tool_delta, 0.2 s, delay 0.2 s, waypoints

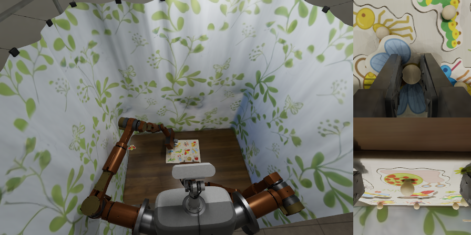R 75 1274 535, -2 71 71, -100 0 -3, 65. L -47 1239 670, 28 96 -3, -9 0 -100, 11. Camera 1298, -2 78 62, 100 2 0

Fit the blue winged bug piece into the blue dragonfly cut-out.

R503500500500502501499 L622499546500500501489
